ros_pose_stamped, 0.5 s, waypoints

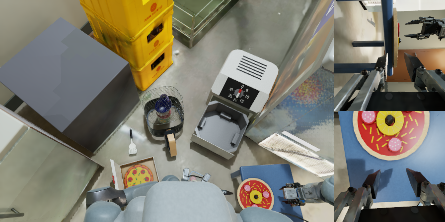R 118 -495 310, -2 20 -98, 100 7 0, 50. L 123 -267 248, -12 -99 0, 0 0 100, 30. Camera 74 31 1449, 37 2 -93, 2 -100 -1
right_pose: {position: {x: 0.1177, y: -0.4951, z: 0.3096}, orientation: {x: -0.677, y: -0.729, z: -0.069, w: 0.075}}
right_gripper: {position: 0.0496}
left_pose: {position: {x: 0.1232, y: -0.2671, z: 0.2478}, orientation: {x: 0.706, y: -0.043, z: -0.042, w: 0.706}}
left_gripper: {position: 0.0300}

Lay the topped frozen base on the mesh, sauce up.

right_pose: {position: {x: 0.1184, y: -0.4936, z: 0.3096}, orientation: {x: -0.676, y: -0.730, z: -0.070, w: 0.076}}
right_gripper: {position: 0.0500}
left_pose: {position: {x: 0.1175, y: -0.3221, z: 0.2496}, orientation: {x: 0.708, y: -0.038, z: -0.038, w: 0.704}}
